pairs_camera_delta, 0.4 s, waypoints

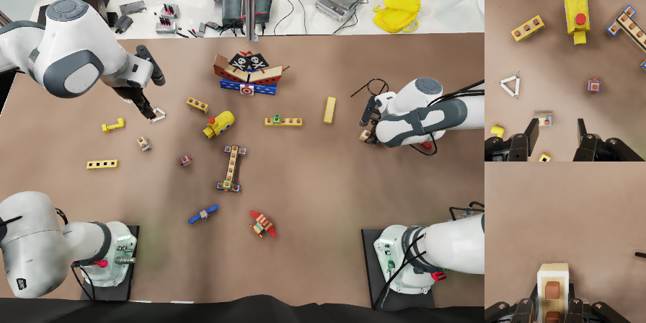R 534 -101 989, 4 31 95, 49 -83 26, 32. L -300 -166 756, 4 31 95, 54 79 -28, 49. Camera 946, -4 -32 -95

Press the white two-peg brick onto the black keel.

R: position x=-58 y=-4 z=-58 rotation rx=-0.4 ry=-2.1 rz=-6.8 grip=-32
